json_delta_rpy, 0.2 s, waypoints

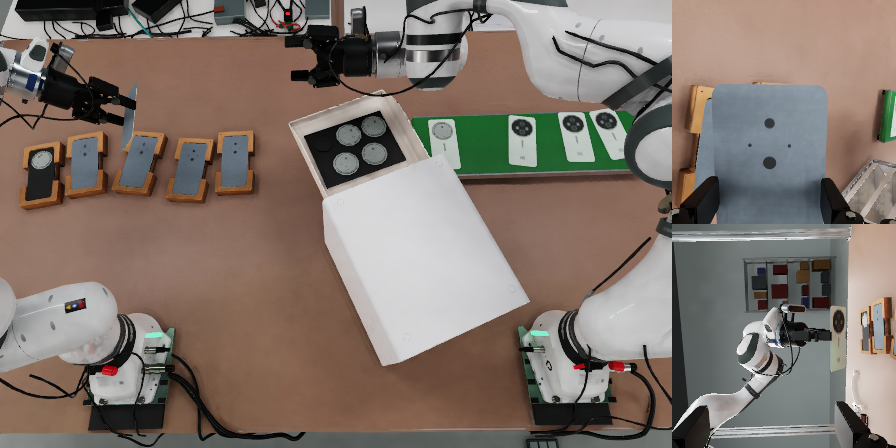R 524 111 399, -2 100 0, 0 0 -100, 89. L 514 518 243, 6 -70 -72, 8 -71 70, 73. Camera -76 3 1047, 35 2 -94, -1 -100 -2

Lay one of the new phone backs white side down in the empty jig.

{"right": {"position": {"x": -0.2, "y": 0.0, "z": -0.2}, "grip": 1.00}, "left": {"position": {"x": -10.0, "y": 91.9, "z": -47.3}, "rotation": {"roll": 11.6, "pitch": 2.6, "yaw": 1.3}, "grip": 0.69}}
